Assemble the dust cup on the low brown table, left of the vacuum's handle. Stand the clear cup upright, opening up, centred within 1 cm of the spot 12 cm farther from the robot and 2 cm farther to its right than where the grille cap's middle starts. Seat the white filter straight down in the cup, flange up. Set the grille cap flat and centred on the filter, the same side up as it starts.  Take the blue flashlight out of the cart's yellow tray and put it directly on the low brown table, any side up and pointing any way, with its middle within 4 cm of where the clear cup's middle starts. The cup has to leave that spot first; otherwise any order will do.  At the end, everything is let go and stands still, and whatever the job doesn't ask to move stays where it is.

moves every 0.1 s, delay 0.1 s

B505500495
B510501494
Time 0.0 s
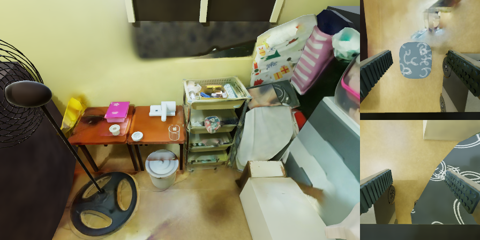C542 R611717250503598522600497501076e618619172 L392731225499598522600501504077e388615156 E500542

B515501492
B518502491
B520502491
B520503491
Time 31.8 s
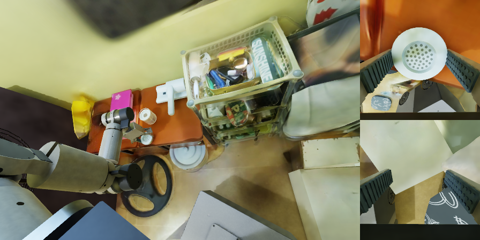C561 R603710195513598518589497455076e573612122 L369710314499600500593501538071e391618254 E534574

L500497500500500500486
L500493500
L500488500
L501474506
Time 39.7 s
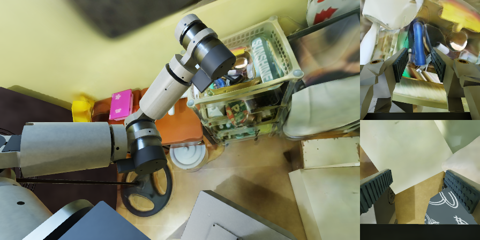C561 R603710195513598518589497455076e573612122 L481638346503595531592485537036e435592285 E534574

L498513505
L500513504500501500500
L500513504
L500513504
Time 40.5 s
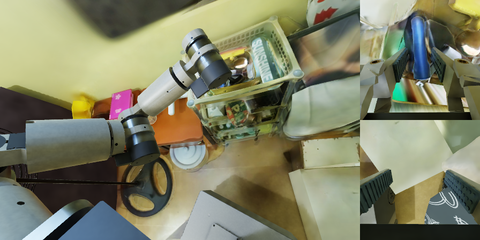C561 R603710195513598518589497455076e573612122 L481649350503595531592485536036e428594290 E534574

L500500500500500500464
L500499500500500500475
L499500500500500500476
L500500500500500500476
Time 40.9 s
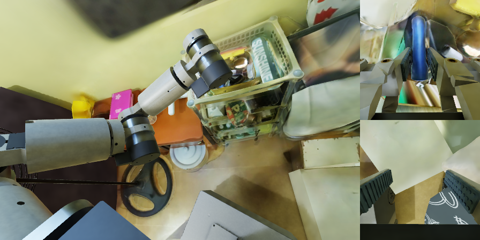C561 R603710195513598518589497455076e573612122 L481649350503595531592486536024e429593290 E534574

hold
L500494498
L500488496
L500478493
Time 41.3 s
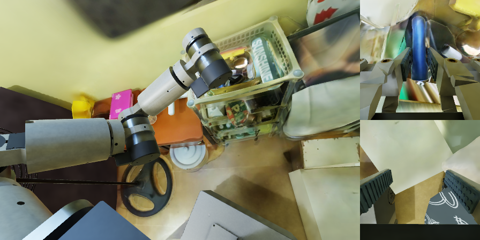C561 R603710195513598518589497455076e573612122 L481647349502595531592486537024e429593290 E534574

L499470491
L500461488e505492505
L500456486e507488506
L500475494
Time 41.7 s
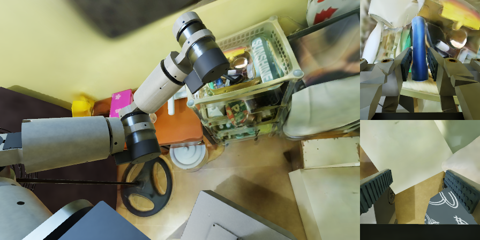C561 R603710195513598518589497455076e573612122 L480633344502595530592486537024e431591291 E534574

L501494500
hold
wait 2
L499500501501500499490e499502498
L495498504501501498490e497507496
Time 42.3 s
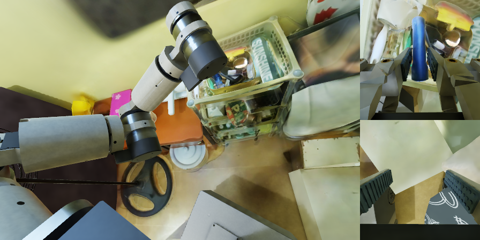C561 R603710195513598518589497455076e573612122 L480629343503595531592485536024e432590291 E534574

L487497507501502496490e494511493
L478497511502502495490e491516489
L467499514502501496490e490518486
L456500514503499496490e488519484
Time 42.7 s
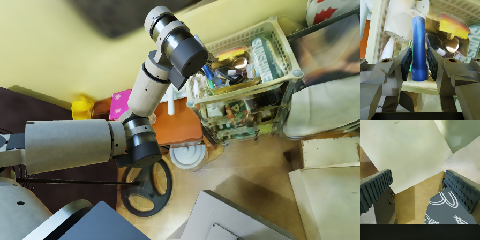C561 R603710195513598518589497455076e573612122 L470627348510593534592478533024e428596287 E534574

L447502512504497497490e487520483
L439505509504496500490e487518482
L438506505503495501490e488516483
L442506501502494502490e490513485
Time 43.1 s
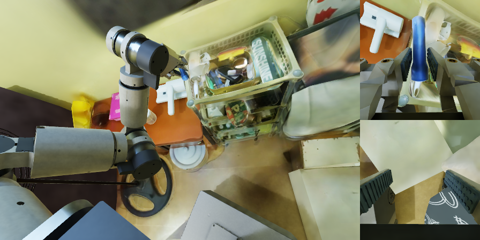C561 R603710195513598518589497455076e573612122 L448628352510591540590475536024e424602280 E534574

L454505498502496502490e492509488
L472503497501497501490e495506492
L490501498e498502497
hold
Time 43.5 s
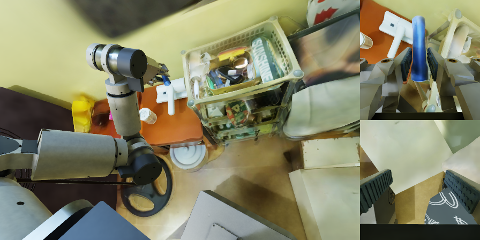C561 R603710195513598518589497455076e573612122 L432630351505591542588476540024e421606276 E534574

hold
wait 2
L499503501501501501490e498502498
L498513502501501503490e493507493
L496525503502501505490e488511487
